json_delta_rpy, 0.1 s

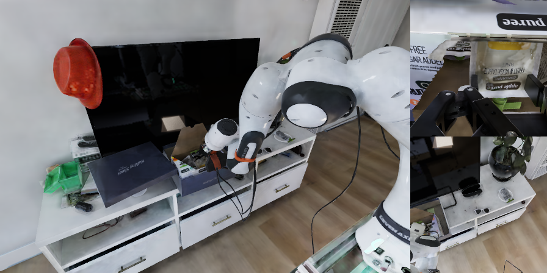R 657 266 616, 58 3 -81, -6 100 -1, 58. Camera -40 615 1229, 74 -40 -53, -47 -88 1

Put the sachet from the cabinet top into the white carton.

{"arm": {"position": {"x": -0.3, "y": -0.2, "z": -3.3}, "rotation": {"roll": 0.1, "pitch": -0.2, "yaw": 0.0}, "grip": 0.21}}
